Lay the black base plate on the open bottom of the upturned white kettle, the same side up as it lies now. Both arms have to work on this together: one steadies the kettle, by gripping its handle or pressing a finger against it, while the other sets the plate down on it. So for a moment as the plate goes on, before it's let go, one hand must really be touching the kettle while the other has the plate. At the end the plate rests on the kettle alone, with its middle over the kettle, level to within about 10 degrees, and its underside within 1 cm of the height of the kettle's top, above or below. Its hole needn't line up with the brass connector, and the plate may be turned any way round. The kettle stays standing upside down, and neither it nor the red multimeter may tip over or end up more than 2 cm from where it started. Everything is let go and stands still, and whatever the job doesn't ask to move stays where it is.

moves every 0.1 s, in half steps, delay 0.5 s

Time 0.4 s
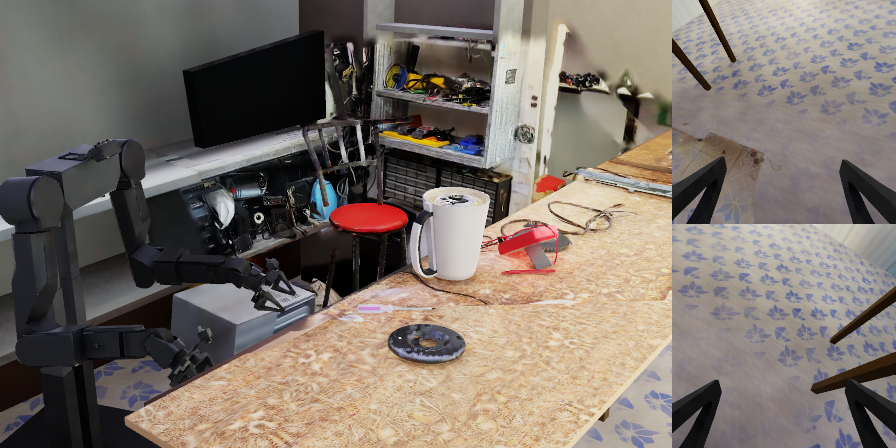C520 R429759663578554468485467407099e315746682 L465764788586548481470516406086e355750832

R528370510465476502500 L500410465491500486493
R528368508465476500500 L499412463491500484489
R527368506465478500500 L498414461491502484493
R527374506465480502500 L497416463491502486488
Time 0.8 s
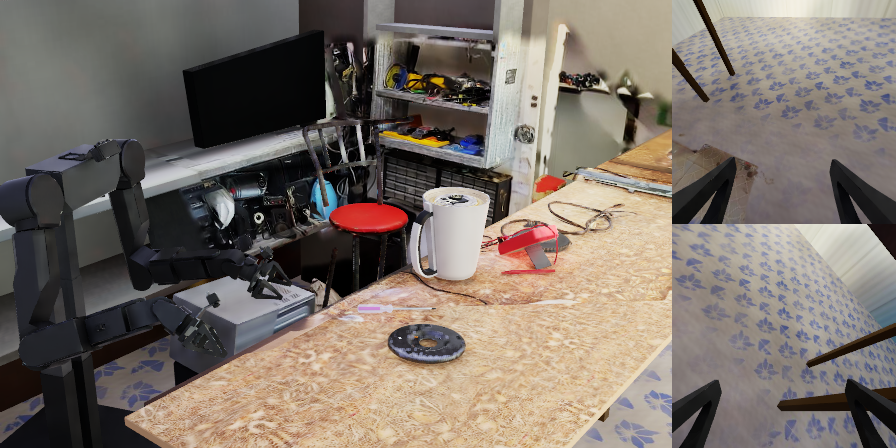C520 R435737665581551470503446416099e323739670 L464751782589541478471513405071e355750828

R527374506467478502500 L498414467491500486492
R535386498469480501500 L498414465491500486489
R541400483469484501500 L497414463491500486493
R555430468475486506500 L495414464491502486489
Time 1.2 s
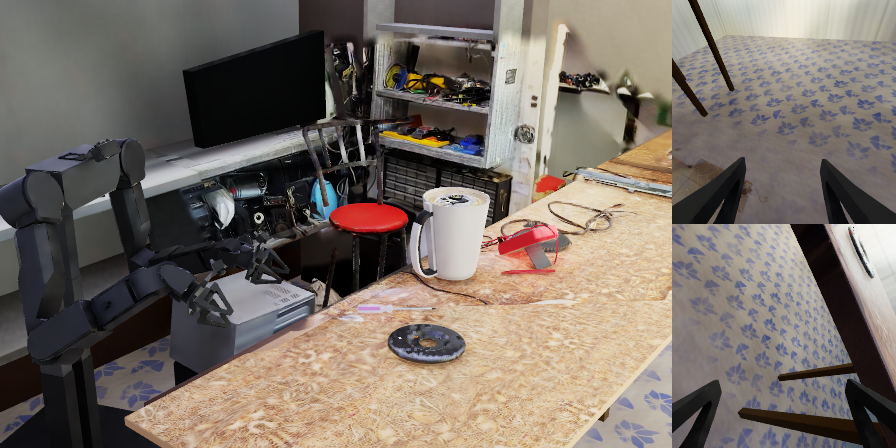C520 R440715668584548474519429432099e334727658 L463737775591533476471511405056e357751823

R564446457476490505500 L495414464491502486492e540490481
R568472443481496506500 L496422472492500488488e541488490
R566488444487498506500 L496432474496502487493
R560498442489500505500 L499442482496500489500
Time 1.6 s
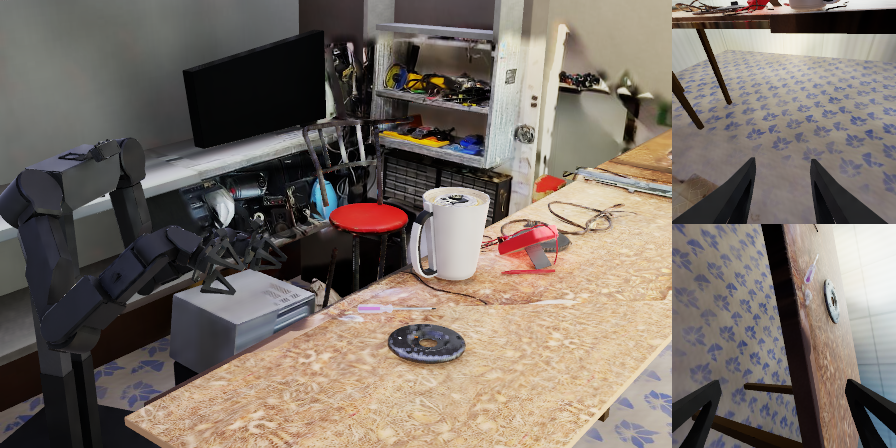C520 R446692671587544479531417454099e346712650 L463723769593525474472508404040e361750817

R560498444489500505500 L497446482495500491493
R560498444491500505500 L495442476493500492493
R564500443491500505500 L495440476495500489500e539486492
R543500457495502504500 L497456484495500491500e536486508
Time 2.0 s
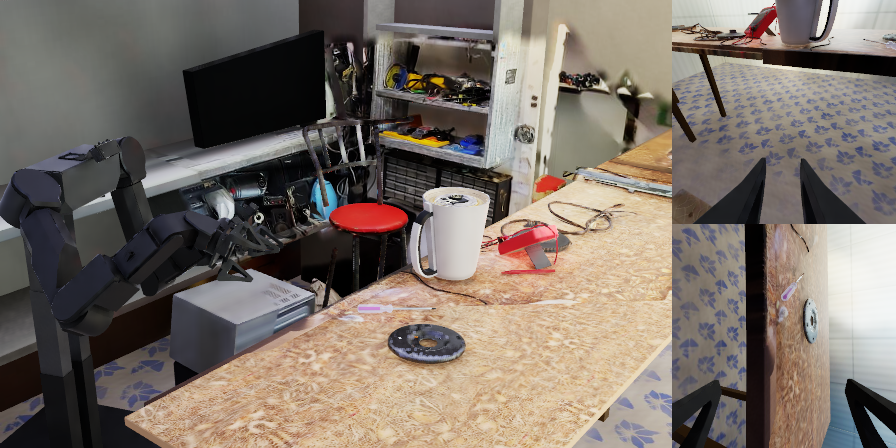C520 R459683666589543482537412470099e356698646 L462709762595517472471504404025e367749812

R544502466495500504500 L497458484500502492493
R557498468492496500500 L500458492498498492493
R562498458490500503500 L497446484495500491500
R546496465495502504500 L496456487496500493500e533486498
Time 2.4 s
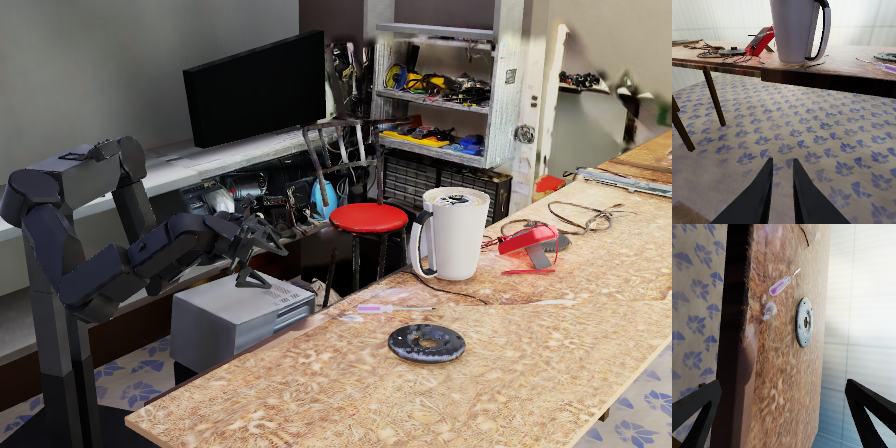C520 R471683657588543483540411478099e361688645 L462700759595512472472502404015e371747809

R536500468495502504500 L494462487496500493493e531486505
R535500470494500502500 L496468487500502492493
R532498475494500502500 L499470496500500494500
R529494479 L499474498
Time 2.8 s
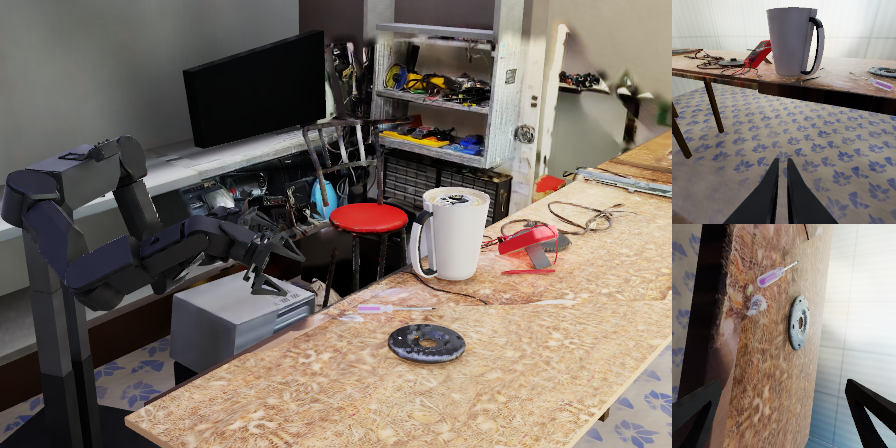C520 R481683650589543484541410484099e365680646 L462694756596508472472502404007e376745808

R523494480496502501500 L499476498498498494500
R518494484 L498478499e525488513
R514492485496502501500 L497482497e526486515
R515492487 L498480494503502495500
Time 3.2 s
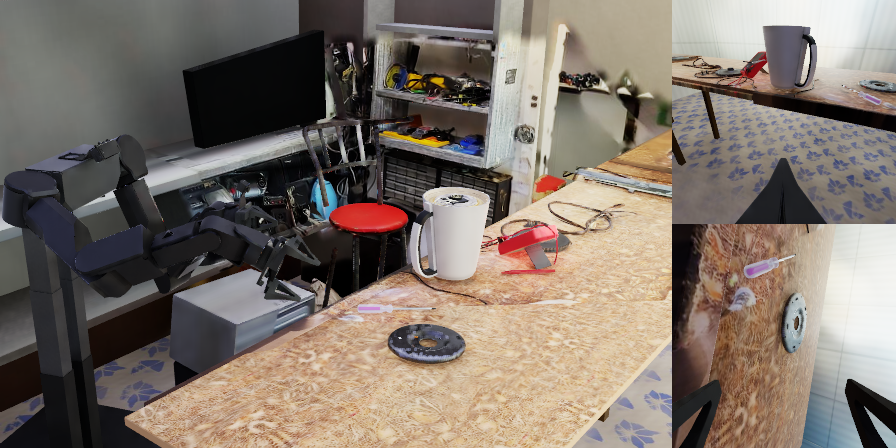C520 R488684645588544484543410487099e371673649 L461688752596504471471500404000e381743806

R517492488496500499500 L503482503
R516492491 L500486500
R510492491 L500486500
R506490494 L500490500e514492512
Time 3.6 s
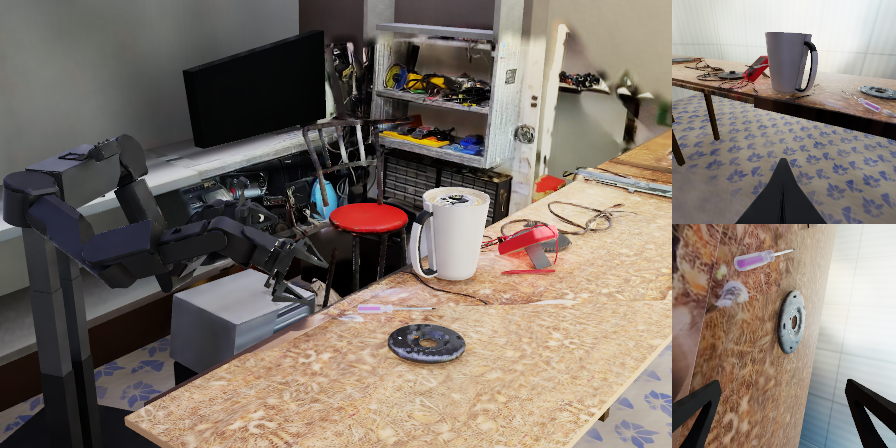C520 R492684643588545484543411489099e374668652 L461685751596502472472499404000e383742806

R503490495 L500492500e512494513
R504488499 L501494502
R504488501 L502496506
R504488501 L501496504
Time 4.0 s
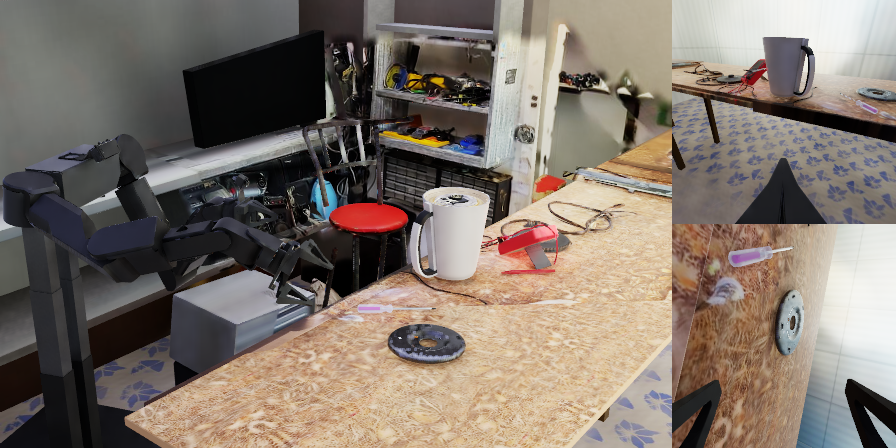C520 R494684641588545484544411490099e376666654 L461683751596501471471500404000e385741807

R502490501 L501496504
R502494499 L501496502
hold
hold
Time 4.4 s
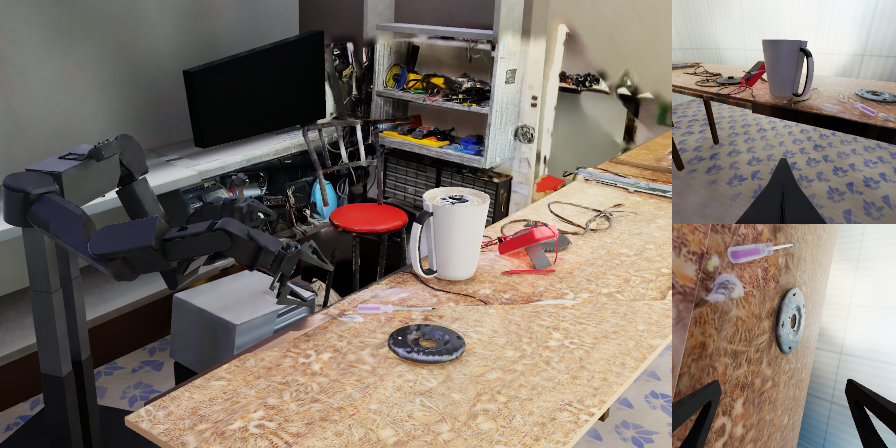C520 R494684640588545484544411490099e376665654 L461683750596501471471500404000e387740807

hold
hold
B505500500
B510501499
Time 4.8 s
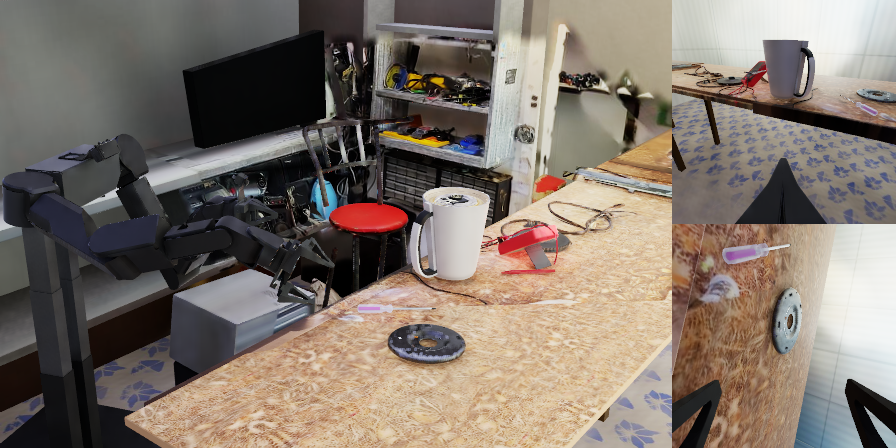C520 R495683641588544483543410490099e377665654 L461682751596501472472500404000e387740808

B515502499
B519503498
B521503498
B521504498
B521504498
B521504498
B521504498
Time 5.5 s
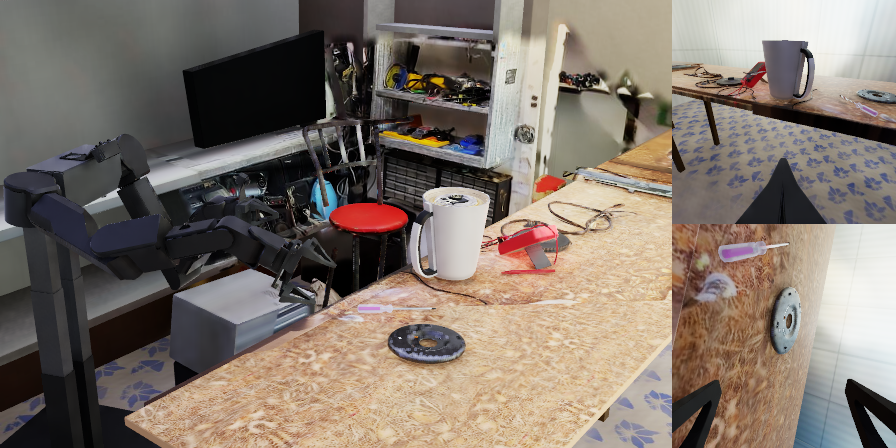C520 R496683640588544483543410490099e378665654 L462682750596501471471500404000e389740807

B521504499
B521504499
B521504498
B521504498
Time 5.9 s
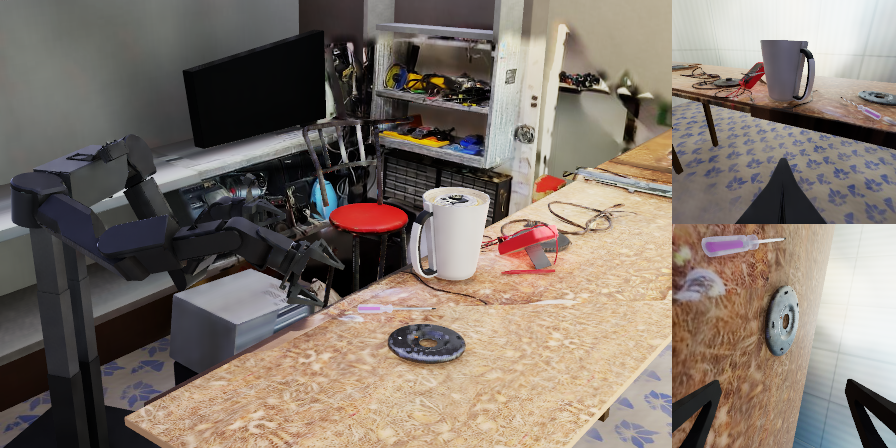C520 R500683638588544483543410490099e383665653 L467682749596501471471500404000e394740806

B521504498
B521504498
B521505498
B521505498
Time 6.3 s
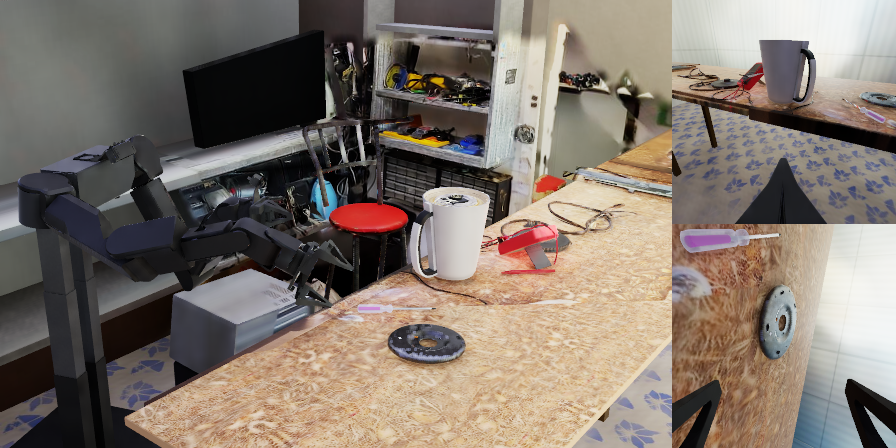C520 R505683637588544483543410490099e387665651 L472682747596501471471500404000e399740805

B521505498
B521504498
B521504498
B521504499
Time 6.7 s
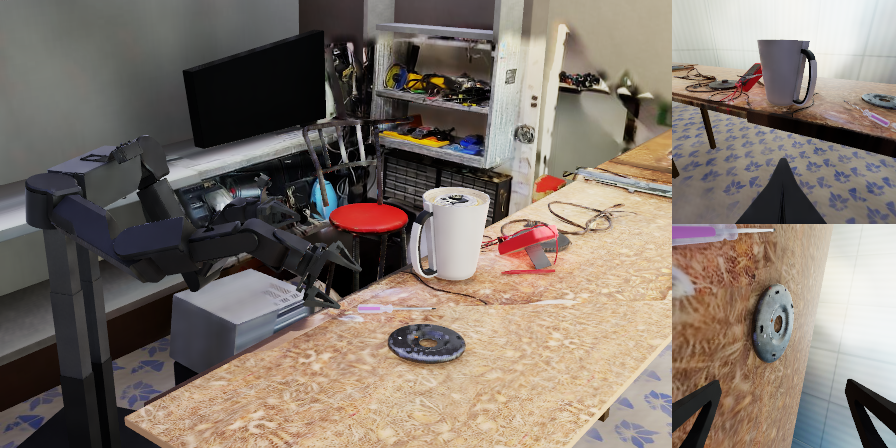C520 R510683635588544482543410490099e392665650 L477682746595501470470500405000e404740804

B521504499
B521504498
B521504498
B521504498
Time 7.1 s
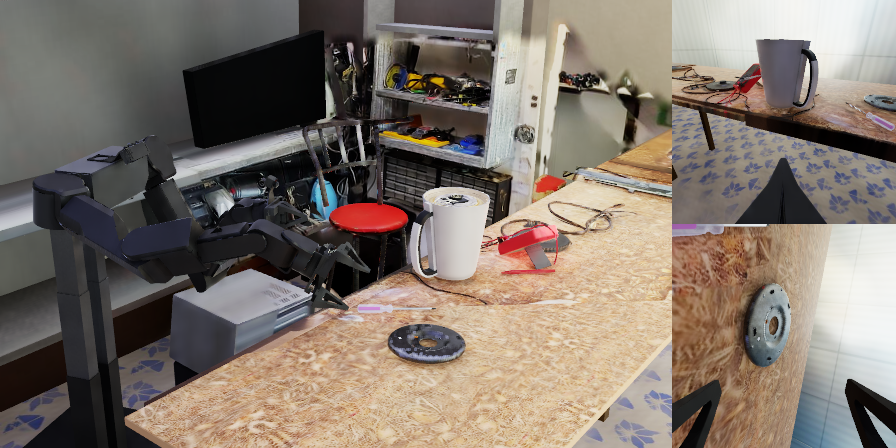C520 R514683634588544482543410490099e396665649 L482682745595501470470500405000e409740803

B521504498
B521504498
B521505498
B521505498
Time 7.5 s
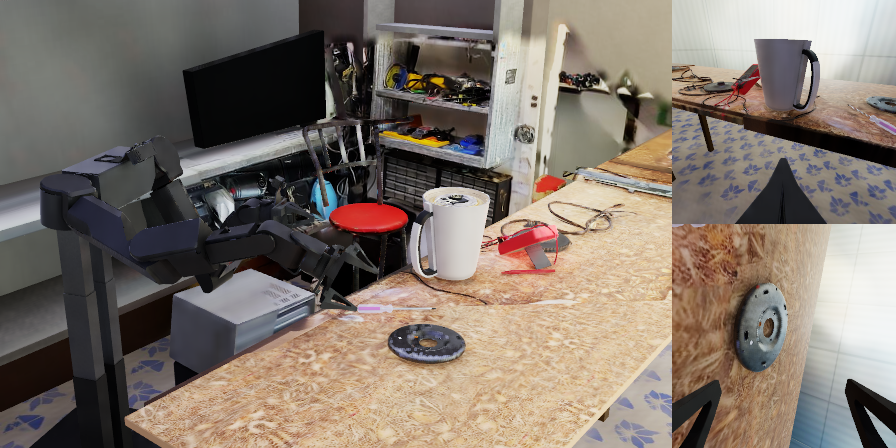C520 R519683632588544482543410490099e401665648 L487682743595501470470500405000e414740801

B521505498
B521504499
B521504498
B521504498
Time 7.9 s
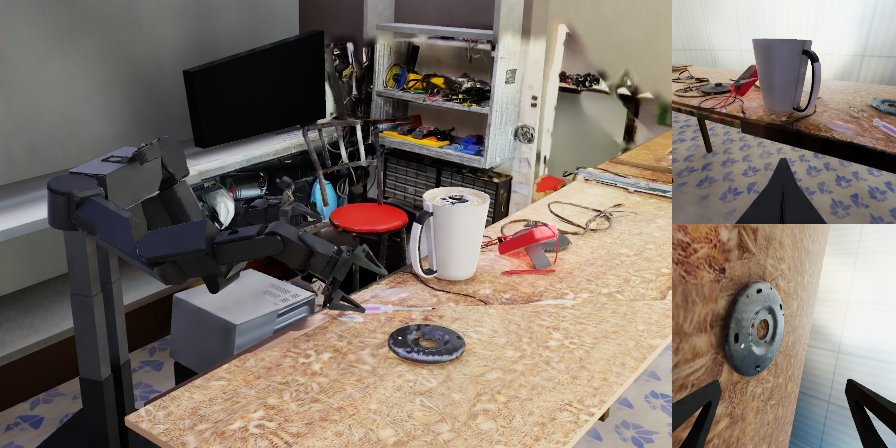C520 R523683631588544481543410490099e405665647 L492682742595501469469500405000e419740800

B521504498
B521504498
B521504498
B521504498
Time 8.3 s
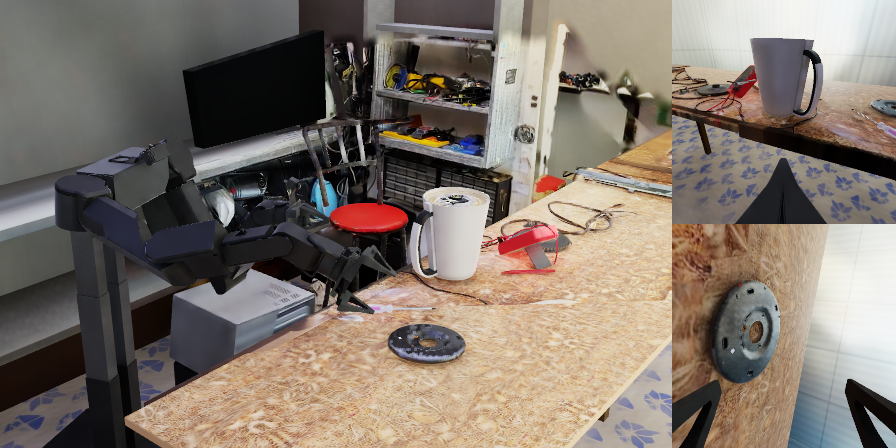C520 R528683629588544481543410489099e410665646 L497682740595501469469500405000e424740799

B521504499
B521505498
B521505498
B521505498
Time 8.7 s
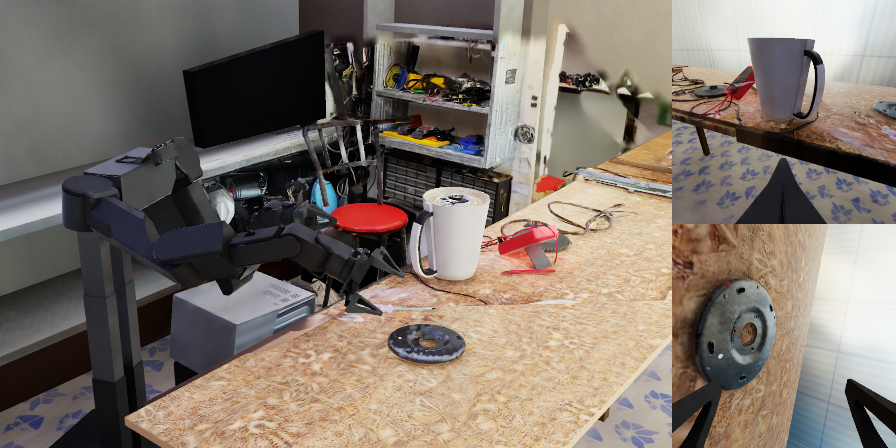C520 R532683627588544481543410489099e414665645 L501682739595501469469500405000e429740798

B521504498
B521504498
B521504498
B521504498
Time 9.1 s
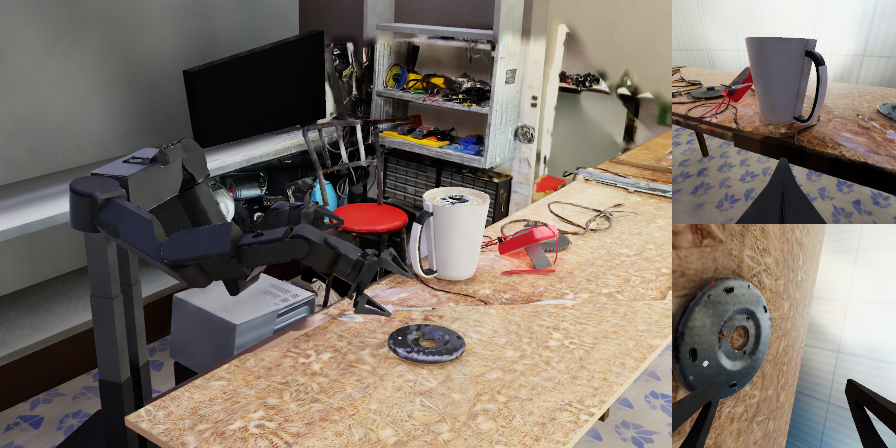C520 R536683626587544480543410489099e419665643 L506682737595501468468500405000e434740796

B521504499
B521504499
B521504498
B521505498
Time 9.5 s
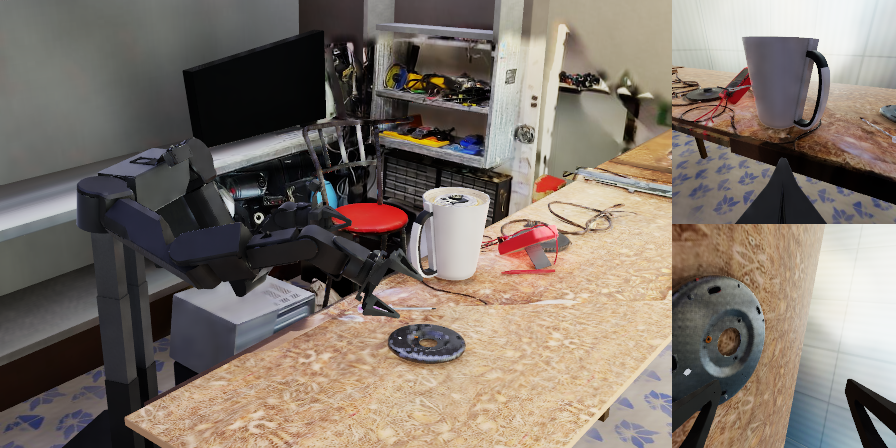C520 R541683624587544480543410489099e424665642 L511682736595501468468500405000e439740795

B521505498
B521505498
B521504498
B521504498
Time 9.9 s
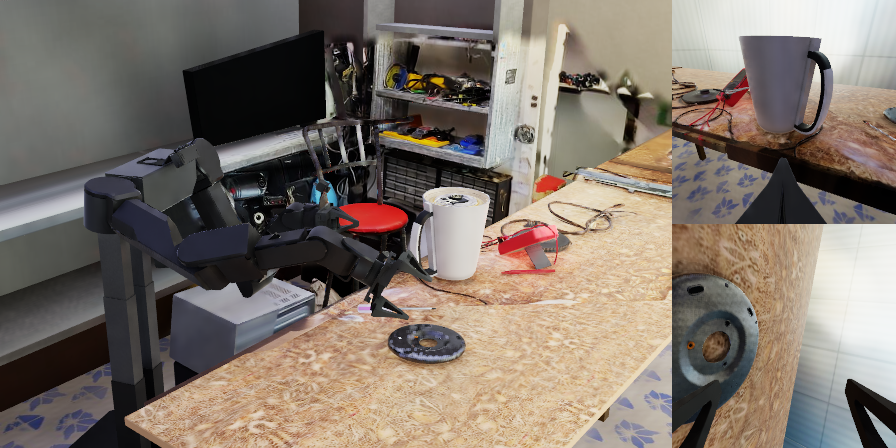C520 R545683623587544480543410489099e428665641 L516682734595501468468500405000e444740794

B521504498
B521504499
B521504499
B521504498
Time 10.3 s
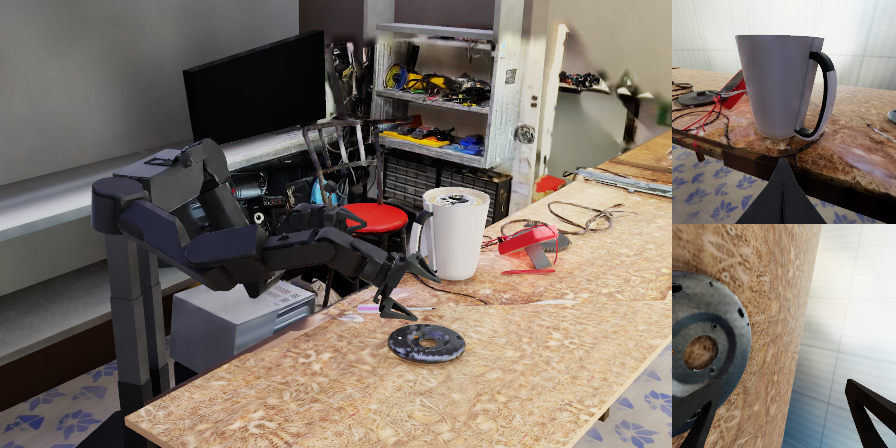C520 R550683621587544479543410489099e433665640 L521682733594501467467500406000e450740793

B521504498
B521504498
B516504499
B511503499
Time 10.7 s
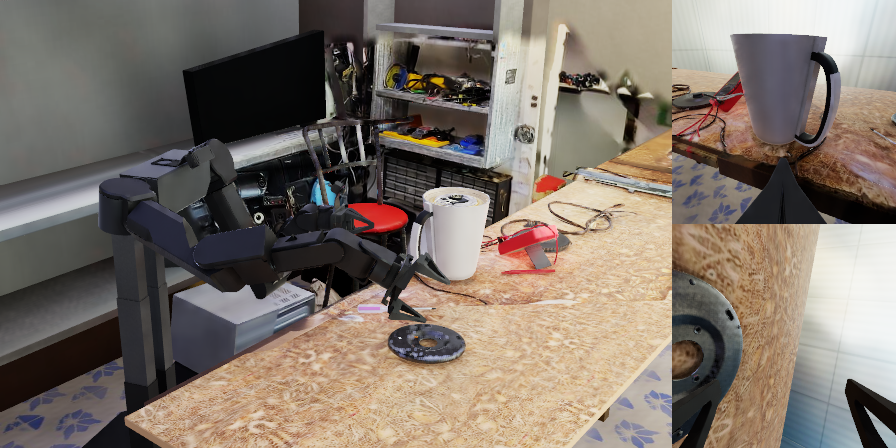C520 R554683619587544479543410488099e437665638 L526682731594501467467500406000e455740791

B507503499
hold
hold
hold
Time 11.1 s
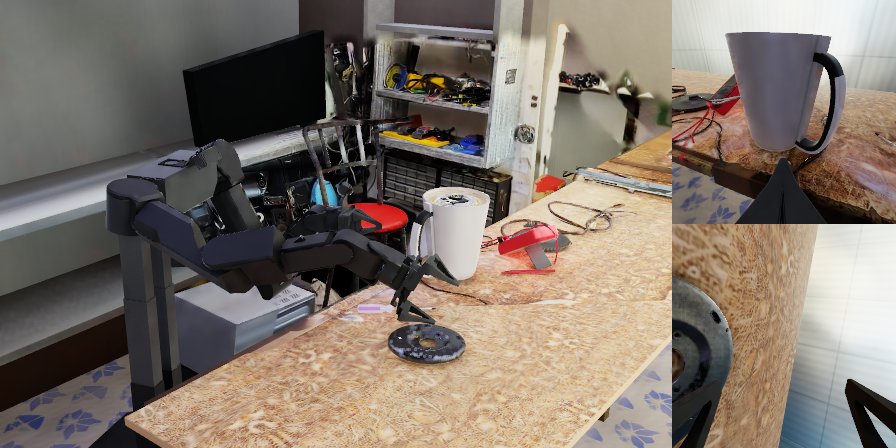C520 R559683618587544479543410488099e441665637 L530682729594501467467500406000e459740790

hold
R500506500
R503512501
R503516501
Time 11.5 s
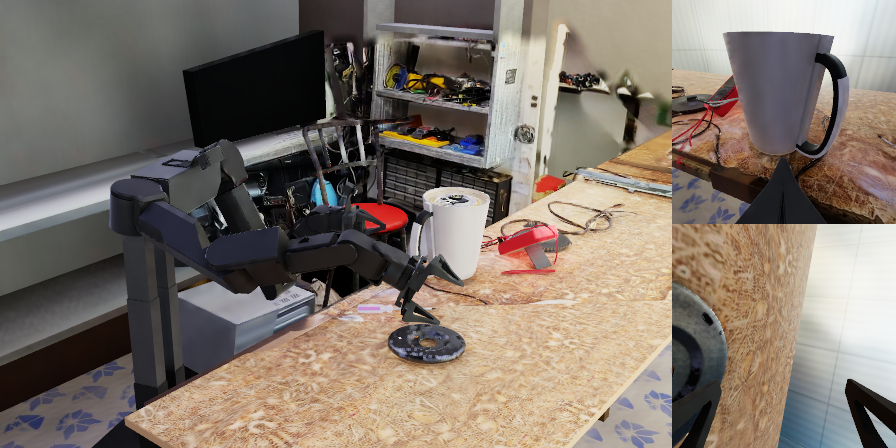C520 R560683617587544479543410488099e443665637 L532682729594501466466500406000e462740790

R501524504
R502528506
R503528508
R503536508
R505538507
R503536508
R503536508
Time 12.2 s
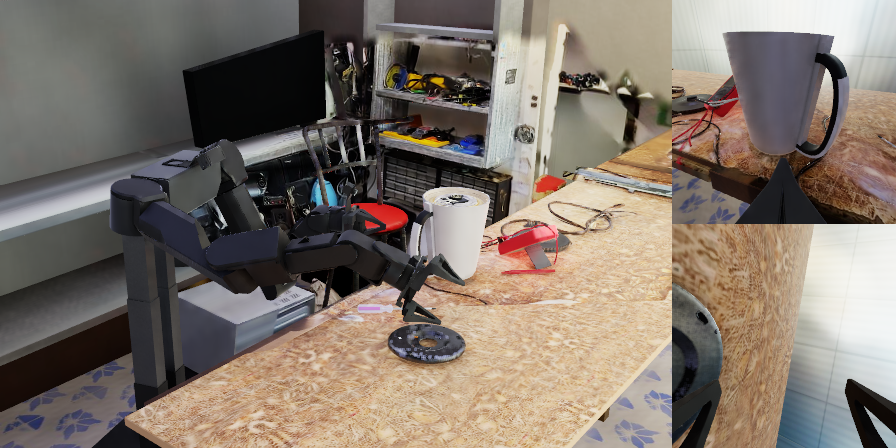C520 R561682616588543478541410489099e443665637 L532682729594501466466500406000e462740790

R503536508
R503534508
R503538508499498504500
R502538506
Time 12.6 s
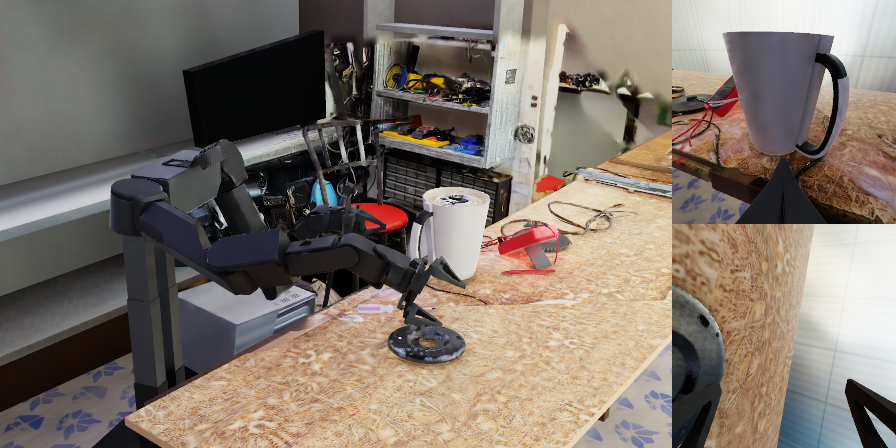C520 R561684617588542478541409489099e444666637 L532682729594501466466500406000e462740790

R500536506
R500536506
R502538506
R502536506
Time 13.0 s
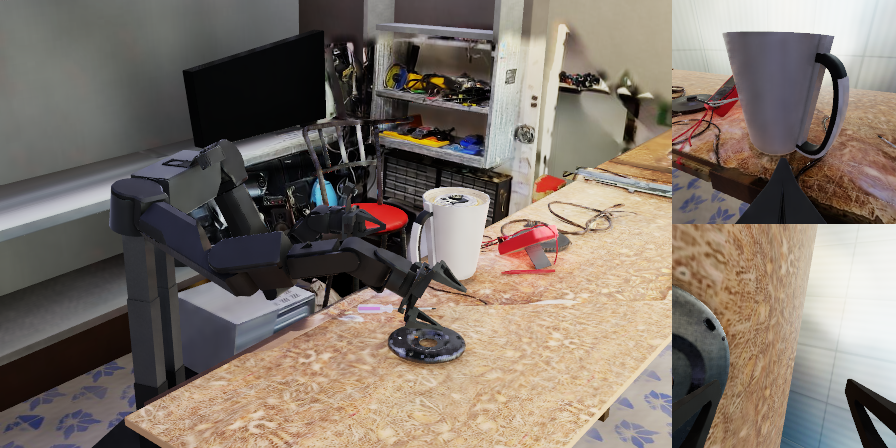C520 R562686617588542478541409489099e444667638 L532682729594501466466500406000e462740790

R500538506
R498536507
R498536505
R499536504
